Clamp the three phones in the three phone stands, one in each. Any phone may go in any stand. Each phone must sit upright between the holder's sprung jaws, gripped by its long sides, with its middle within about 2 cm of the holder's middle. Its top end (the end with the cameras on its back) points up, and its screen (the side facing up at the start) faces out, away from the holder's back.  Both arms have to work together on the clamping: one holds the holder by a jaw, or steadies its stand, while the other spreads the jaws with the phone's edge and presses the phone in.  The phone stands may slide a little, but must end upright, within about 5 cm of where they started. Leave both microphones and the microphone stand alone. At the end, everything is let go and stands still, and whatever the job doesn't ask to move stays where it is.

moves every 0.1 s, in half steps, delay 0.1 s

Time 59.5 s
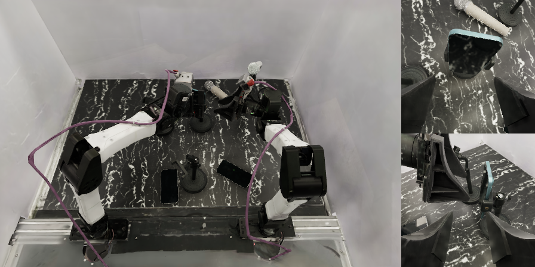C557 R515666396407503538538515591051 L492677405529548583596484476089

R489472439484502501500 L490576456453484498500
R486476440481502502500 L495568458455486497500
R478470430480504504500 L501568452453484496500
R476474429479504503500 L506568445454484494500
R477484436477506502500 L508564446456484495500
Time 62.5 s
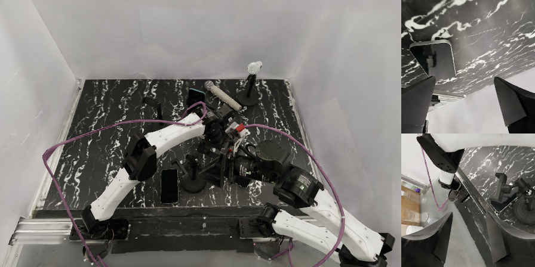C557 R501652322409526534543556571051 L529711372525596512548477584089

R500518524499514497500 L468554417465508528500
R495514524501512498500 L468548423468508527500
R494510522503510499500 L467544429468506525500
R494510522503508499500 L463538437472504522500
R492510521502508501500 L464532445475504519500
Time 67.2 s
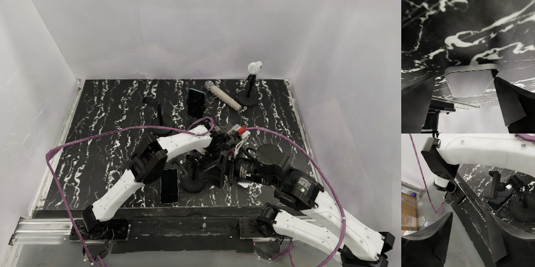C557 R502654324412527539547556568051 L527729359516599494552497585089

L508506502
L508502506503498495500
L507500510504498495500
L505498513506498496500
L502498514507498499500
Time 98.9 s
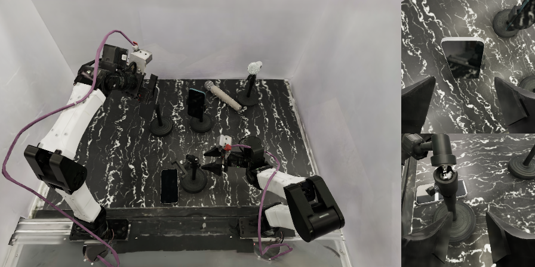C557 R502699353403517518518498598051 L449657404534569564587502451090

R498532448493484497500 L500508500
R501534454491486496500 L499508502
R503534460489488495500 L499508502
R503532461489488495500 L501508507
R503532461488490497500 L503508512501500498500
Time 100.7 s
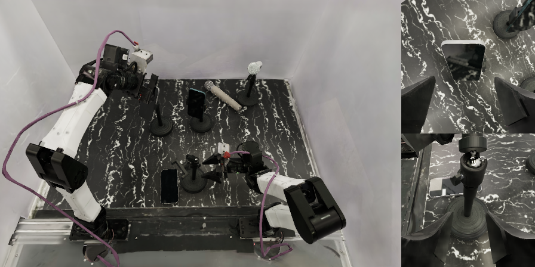C557 R502703346402519509510500600051 L449658405534569564587502451090

hold
hold
hold
hold
hold
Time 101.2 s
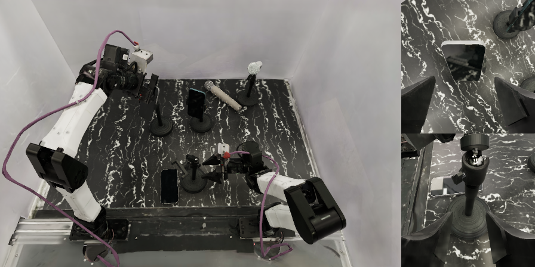C557 R502703345402519509509501600051 L449658405534569564587502451090

R499498502
R498496504
R492510503 L505524480491500505500
R483524503 L508546460482500509500
R477538502 L512570442473498511500
R481536502 L508564444474498512500
R479526508504508502500 L506558430474496514500
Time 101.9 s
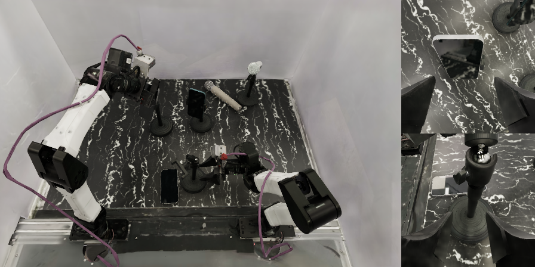C557 R500707344402520505506502600051 L451664403533574559587501450090

R472514513505510503500 L501552423475494515500
R464514516504510502500 L497562408472492518500
R473514516502510501500 L494544418477494516500
R475506519501512503500 L490540418479494517500
R476498524503512504500 L487540419480494519500
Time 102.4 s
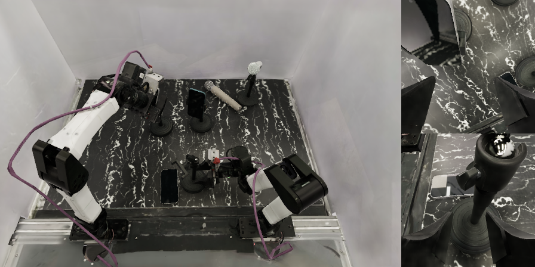C557 R494712343402520504505502600051 L454676392528584547586499450090

R469498523503510504500 L485554409476494522500
R474496523503510504500 L488544422480494519500
R481490526505510504500 L485548424479494521500
R488488525505510504500 L480550424478492523500
R491488524505510504500 L480560416475494526500
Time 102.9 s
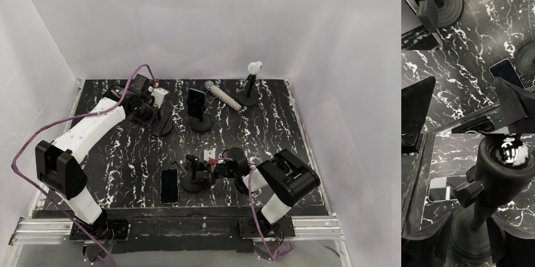C557 R491713343402520505505502600051 L455686382521590537587501450090

R492490523503510504500 L480546424479494521500
R492492521504508502460 L479548426476494522500
R493492519502508501460 L477552427476492522500
R493492519502508501460 L475566417472492527500
R493494514501506503484 L475558426474494523500
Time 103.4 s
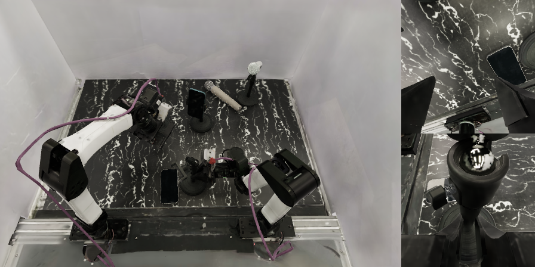C557 R491712344402520506507501600016 L455696372513596526587502451090

R502496514502506501485 L477560425471490524500
R509500513500508500485 L477564425469486523500
R518504513501508498490 L475576416466482526500
R524502509501506498490 L480578407460476523500
R529502509501506498490 L482568412462470520500
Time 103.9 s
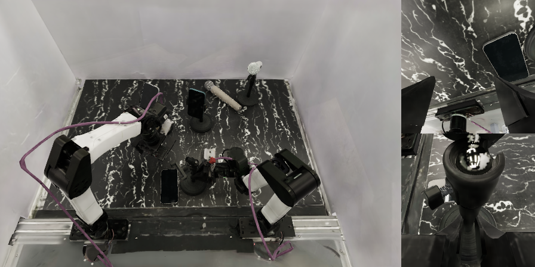C557 R491712344402520506507503600016 L454708361504599512589502455090

R528502506503506499490 L486548425468470516500
R528502502 L494536429471466511500
R529502500 L500526434472464507500
R526502501 L498520437475466506500
R520502500 L502516444477464502500
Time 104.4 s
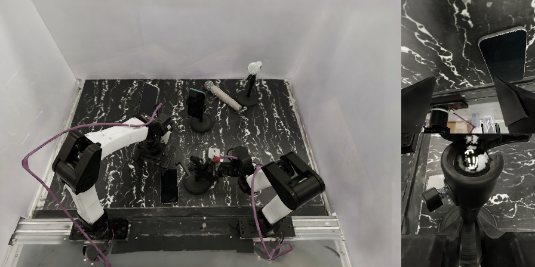C557 R496712345402520508509504600016 L454717353500600498596500472090

R512500499 L504510449477464502500
R509500500 L505506452479464501500
R509500500 L499504460481472502500
R506498501 L498502462483474503500
R506496501505500503490 L499498464482474500500
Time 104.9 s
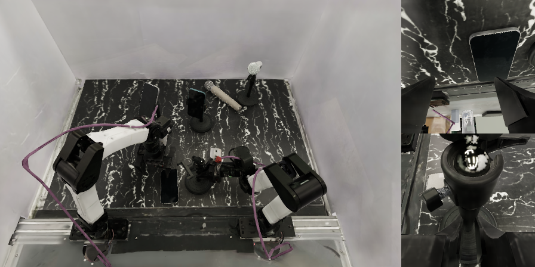C557 R497712345402520508509503600016 L458718349505600491599495490090

R504494502505500503490 L502496463482470500500
R504492502507500503490 L499496464482472500500
R504494502507500503490 L493496468485478504500
R504494502507500503490 L489496471487486505500
R504494502507500503490 L486496474490492507500
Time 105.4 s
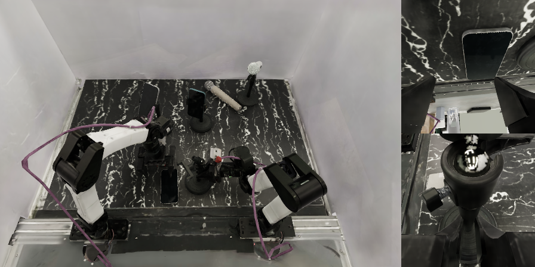C557 R497712345402521508509503600016 L461718348510599488600491503090

R504494502507500503490 L484496473490494507500
R504494502507500503490 L481496474490496507500
R504494502505500503490 L481496474489496508500
R501494503 L480496473489498508500
R500494504 L480496473489498508500
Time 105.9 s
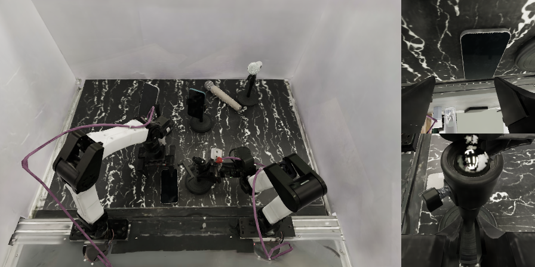C557 R497712345402520508509502600016 L461718348511599488599490505090

R500494504 L480498473489498508500
R500494504 L481496474491498509500
R500494504 L481496474492498507500
R500494504 L481496474489498508500
R500494504 L480498473489498508500
R500494504504502502537 L491500476491498509500
R498494504504502502537 L500502480491496509500
R517492501504502502533 L510504483491496509500
R537496497 L517506488491496509500
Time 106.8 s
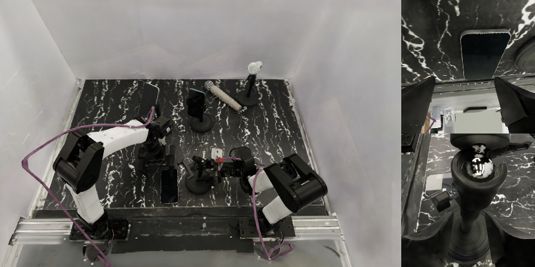C557 R497711345402518508508499600050 L461718348510599488599490507090

R556498493 L524504491494498508500
R565504484489500495500 L526500492495498506500
R542520471484508486500 L517502492495498506500
R516534461482518478500 L510504493495498506500
R499548460474530475500 L502508492494498508500
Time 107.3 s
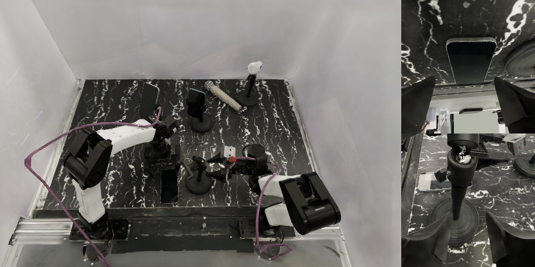C557 R506705348402515515513490599051 L467720350510599488599491508090

R497558474468542470500 L502508492494500508500
R508564493462554467500 L502508492494500508500
R513566500461562466500 L501506494495500506500
R520564500462566469500 L501506494495500506500
R525562498466570469500 L501508494495500506500
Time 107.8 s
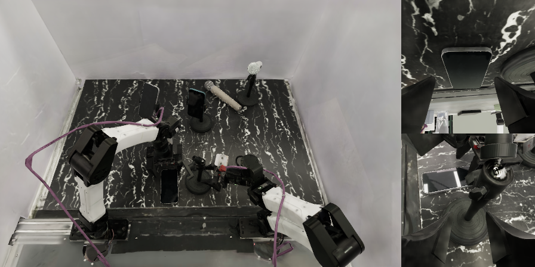C557 R502705341407525528526490596051 L468723351510599487599491508090

R527550495474572475500 L499508493494500508500
R526538492485574480500 L496510489494500508500
R523510489500570491500 L495510487494500508500
R520492490512568499500 L495510487495500506500
R519472491517562510500 L493512486495500506500
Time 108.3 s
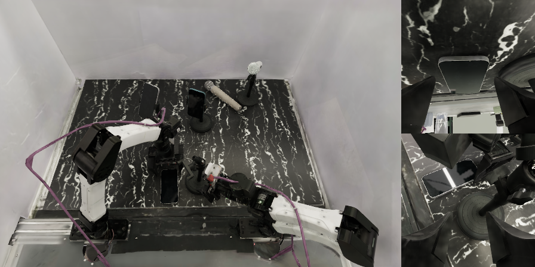C557 R499706333417531547547491588051 L469725353510599487599491508090

R518458495521558516500 L493512486494500508500
R522460510517550517500 L491510482492500507500
R517448510516548523500 L486514478490500511500
R511436505513546528500 L482514476490500513500
R505436498511540527500 L481512474490500513500
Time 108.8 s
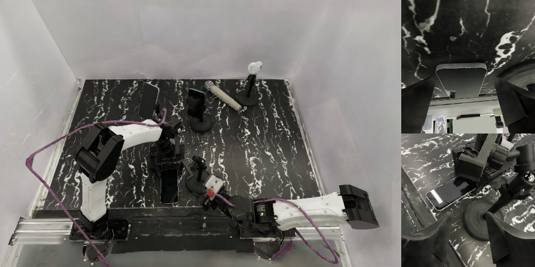C557 R497697328424516563561486578051 L470727354510599488599490508090

R501426498506540529500 L483512474490500513500
R500418509503544530500 L484510477490500511500
R498412508501544531500 L484512477492500512500
R499432506499536526500 L484508477492500512500
R500458518497528516500 L487504481494500508500
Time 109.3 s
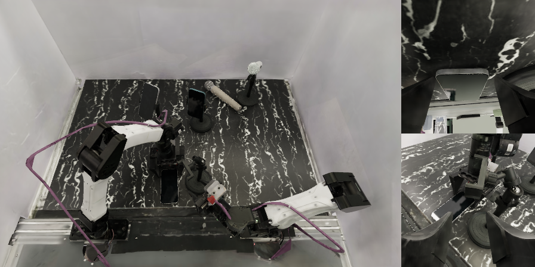C557 R495687325432503574573492568051 L470729354509599487599492508090

R499478526498520510500 L489502482495500506500
R493482530497516505500 L490502484495500506500
R492488523498512504500 L492502485495500506500
R488490516497508501500 L492502485495500506500
R486490511 L490502484495500506500
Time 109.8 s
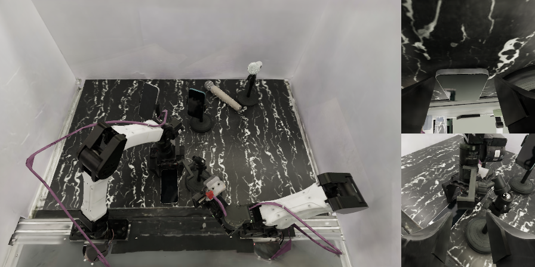C557 R494684329439501580579496561051 L470729354509599487599492508090

R482492514 L490502484495500506500
R482494514 L490502484495500506500
R481496513 L492502485495500506500
R483492508 L492502485495500506500
R485492504 L492502485495500506500
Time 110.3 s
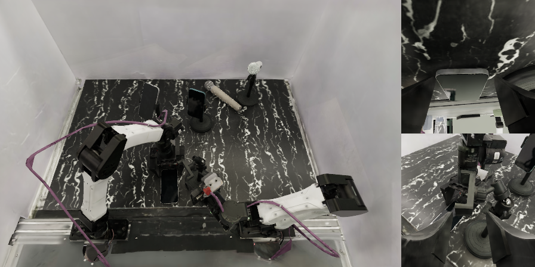C557 R493684332440501580580495560051 L470729354509599487599492508090

R488492501 L492502485495500506500
R490492502 L492502485495500506500
R493494501 L492502485495500506500
R493494501 L492502485497500505500
R493494501 L493502488497500505500
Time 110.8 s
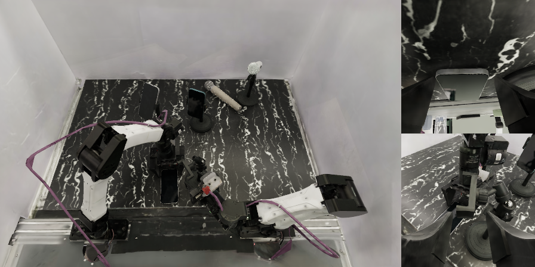C557 R492684332439501579579495561051 L470729354509599487599492509090

R493494501 L493502488
R493494501 L493502488
R493494501 L493502488
R495496502 L493502488
L493502488
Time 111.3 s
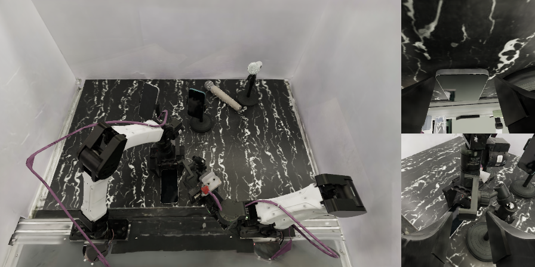C557 R491683332439500579579496561051 L470729354509599487599492509090

R504504502 L493502488
R504506502 L493502488
R504506502 L493502488
R504506502 L493502488
R504506502 L493502488
R505506503 L493502488
R505504503 L493502488
R504504502 L493502488
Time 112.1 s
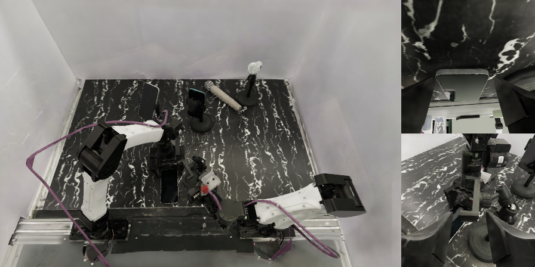C557 R490682332439501579579497561051 L470729354509599487599492509090

R504504502 L493502488
R504502502 L493502488
R504502502 L493502488
R504502502501502498460 L492502479
R504502502501502498460 L489502471
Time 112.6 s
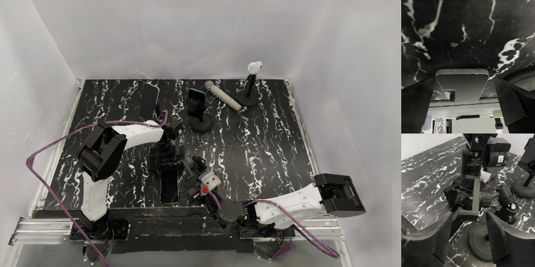C557 R491683332439501580579497561046 L470729354509599487599492509090

R504502502501502498460 L489506471
R504502502501502498476 L490508475
R504502502501502498476 L492510485497500501494
R504502502501502498476 L493512488497500501494
L493512488496500500491
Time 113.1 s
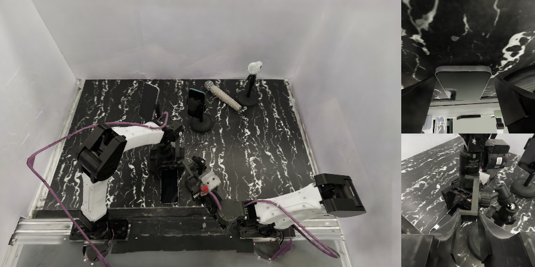C557 R491683332440501580580497560025 L470730352507599487599494508087

L493510488496500500495
L495510487
L497510488
L497510488
L497510488
L496510489496500498460
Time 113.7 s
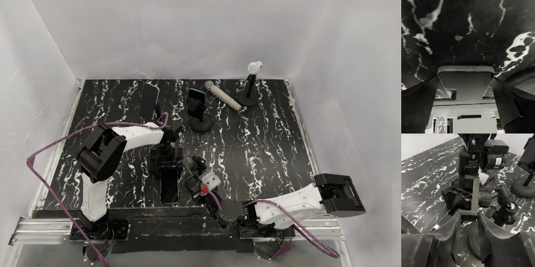C557 R491683332440501580580497560025 L469730351506599487600495508081

L497508488496500498460
L504506497499500497460
L508504502501500494460
L506504501501500494460
L506504501
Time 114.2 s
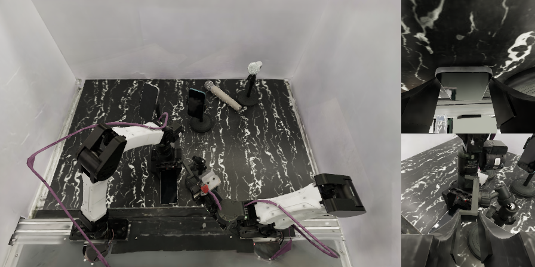C557 R491683332440501580580497560025 L469730351506599486600495509071

L500476491500500496490
L491448482497500496490
L489438477
L478418463
L468406450
L459402437
L465422446
L465442453504512495490
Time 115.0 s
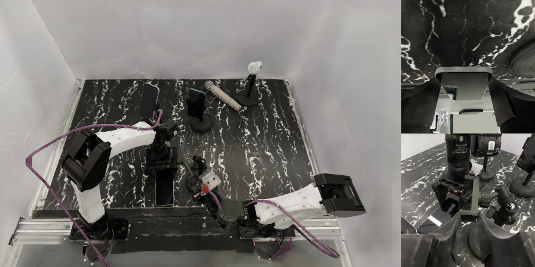C557 R491683332440501580580497560025 L465719346507599488599494508071

L463458461513524491490
L463460461522532486490
L472450474533538480490
L487446490541538473490
L496448494544538472490
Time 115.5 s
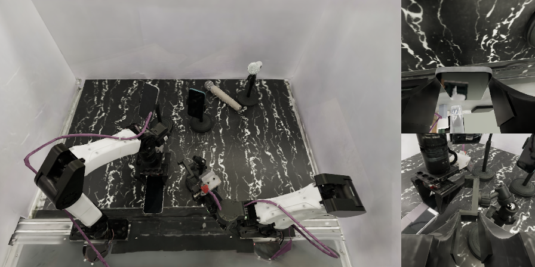C557 R491683332440501580580497560025 L459711337511599495599489496071

L504450497544536472490
L512450499545534470490
L517446501547532471490
L521444503548532469490
L524440505548532467490
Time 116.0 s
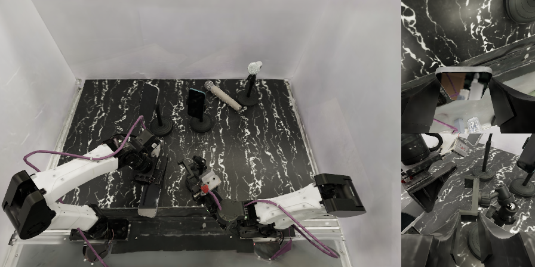C557 R491683332440501580580497560025 L459703333527595513594477474071

L528440506548530467490
L531438505548530467490
L533436505549530466490
L533434505549530466490
L532432506552530465490
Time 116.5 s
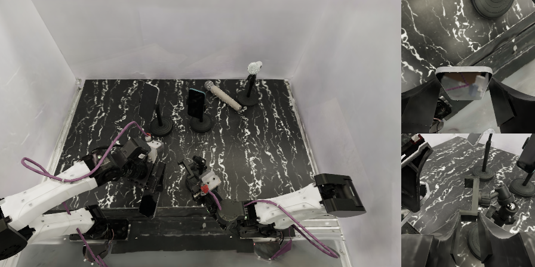C557 R491683332440501580580497560025 L462695330546585527582470452071

L534430507552530465490
L536428508554530465490
L536428508555530466490
L536426508555530466490
L535424510558530465490
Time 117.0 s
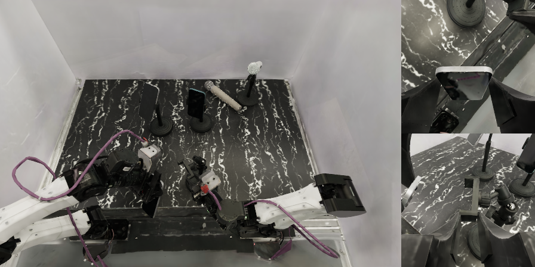C557 R491683332440501580580497559025 L465687326564569534567472431071

L535422510558528465490
L536418508561528464490
L534416507562526463490
L534412507562526463490
L532410506563524461490
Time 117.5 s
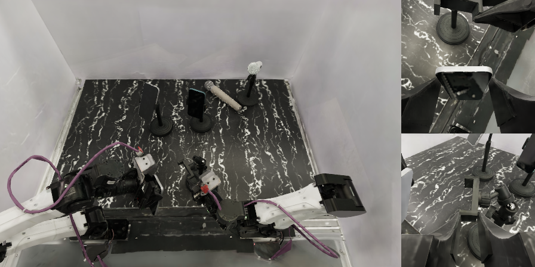C557 R491683332440501580580497559025 L467681322579551535549484414071

L531400504562522458490
L530394501563522455490
L529384496560520451490
L526378492558520447490
L521390499545512455490
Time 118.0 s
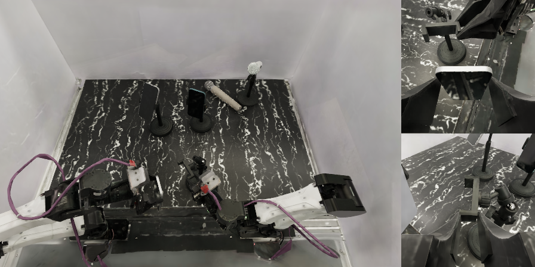C557 R491683332440501580580497559025 L470674318590531531532502405071

L516406508535504463490
L512422512525500470490
L510432511521498474490
L507436512518498475490
L507454512514498480490
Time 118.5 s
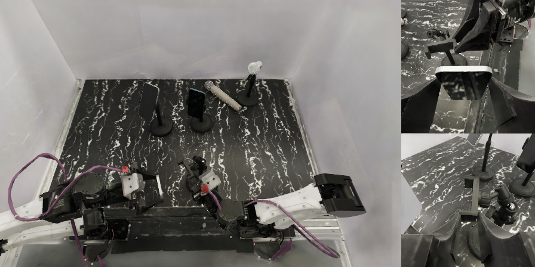C557 R491683332440501580580497559025 L471669317593521529527509404071

L507468512512498484490
L507476512510498487490
L507476512512498488490
L508472511512498488490
L510474511511498490490
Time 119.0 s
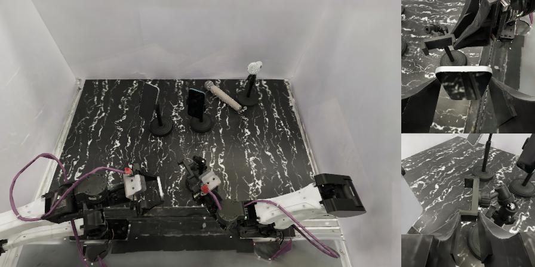C557 R491683332440501580580497559025 L471672317593524528527510404071

L509478513510498489490
L509480513509498491490
L507482512511498492490
L508476511511498492490
L507470512510498489490
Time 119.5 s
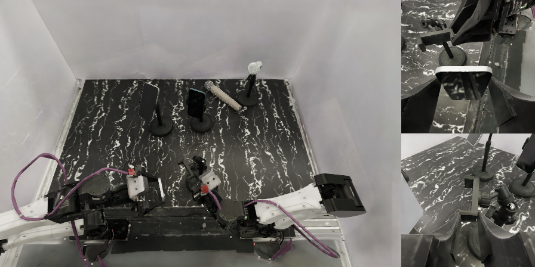C557 R491683332440501580580497559025 L472675317592527528527510404071

L507468512510498487490
L507464512511498485490
L508462511511498485490
L507462512511498485490
L507460512511496485490
L507460512511498485490
L507460512511498485490
L509460513511498485490
L509460513512498484490
L509460513512498484490
L509460513512498484490
L509458513512498484490
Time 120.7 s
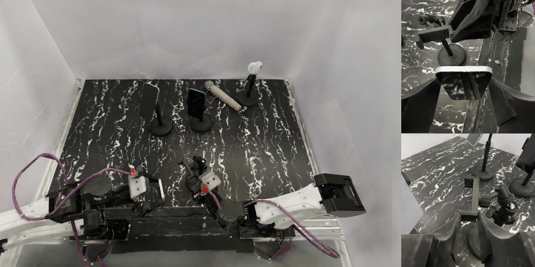C557 R491683332441501580580497559025 L471677317592529528526510404071

L500500500500500500490
hold
hold
L505484504503500493490
L508474506503500488490
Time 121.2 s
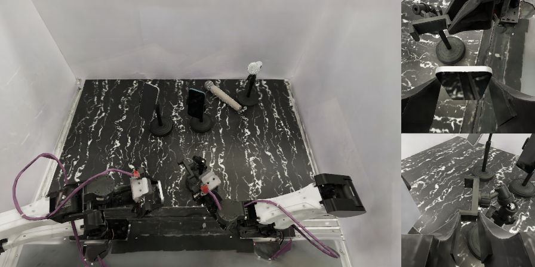C557 R491683332441501580580497559025 L470680316590534527526510404071

L511470505504500486490
L511470505504500486490
L512470503504500486490
L511470505504500486490
L514468509504500486490
L520460514505506485490
L533450520507514481490
L539436529509520476490
L545418532514528469490
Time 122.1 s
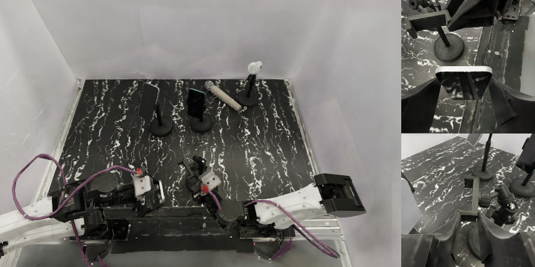C557 R491683332441501580580497559025 L471682318589537526525506403071

L545404527519532465490
L541398517523532465490
L534400503524528467490
L529406496525522470490
L521416497523514473490
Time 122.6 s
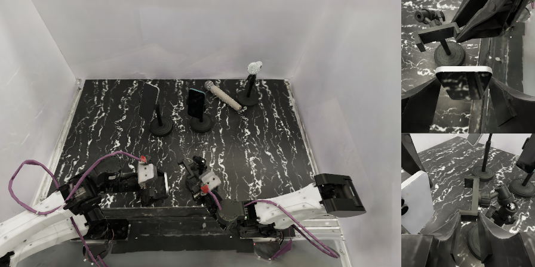C557 R491683332441501580580497559025 L474680323593534517517503402071

L517424501523510475490
L515426505522508477490
L515428505522508477490
L514428507522506477490
L514428507521506479490
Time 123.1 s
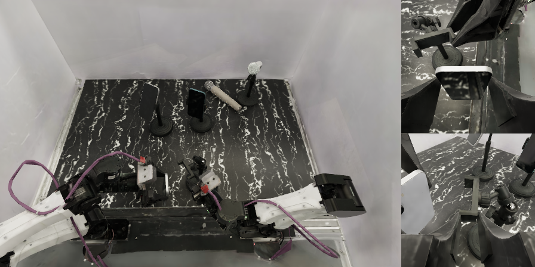C557 R491683332441501580580497559025 L475679322594532514514503401071

L514430509521504479490
L514430509521504479490
L514430509521504479490
L514430509521504479490
L514430509521504479490
L512434508520504481490
L509450504515504483490
L505472503510502489490
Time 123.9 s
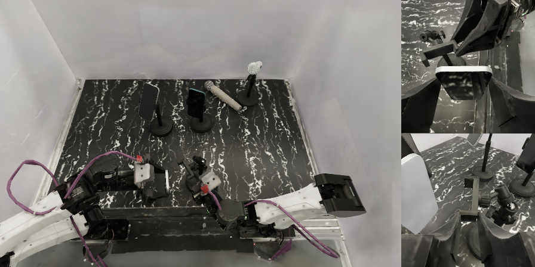C557 R491683332441501580580497559025 L476673323596525515513509401071

L504488502504502495490
L502494501
L501496503
L501496503
L501496503
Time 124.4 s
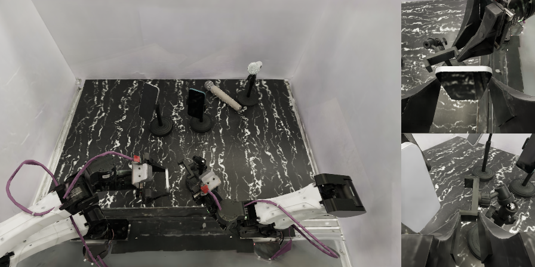C557 R491683332441501580580497559025 L477671322596523514512511401071

L502496501
L502496501
L501496503
L500496504
L501496503
L502496501
L526492515503506499490
L544488523503510499490
L559486530503512499490
L546488524504510497490
L535484521505506494490
L528484520505504494490
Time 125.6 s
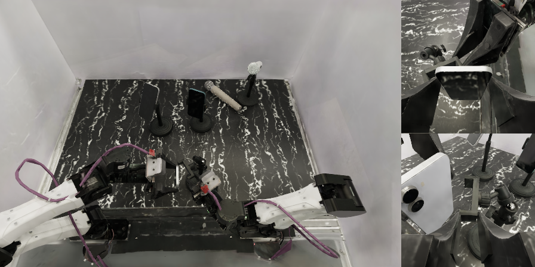C557 R491683332441501580580497559025 L484672326596527508506509401071

L523478517506502492490
L522484519505500494490
L516490518505500494490
L515496516
L512492517
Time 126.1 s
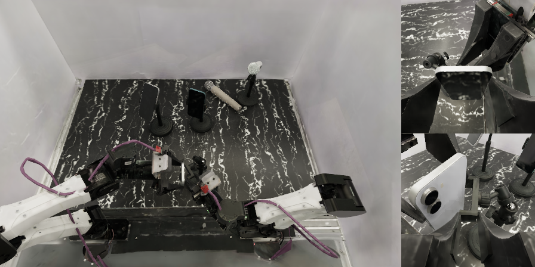C557 R491683332441501580580497559025 L488672328596525507505510401071

L509492518
L505490518502496496490
L500488518503494495490
L496488514503492495490
L493490514503488495490
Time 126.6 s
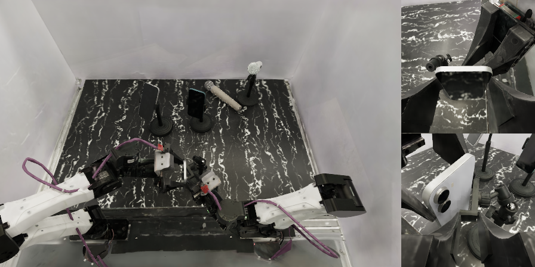C557 R491683332441501580580497559025 L490672330597525508505510401071

L492494512502488496490
L492496512501490498490
L493500510500492500490
L495504511498492499490
L497504507498492499490
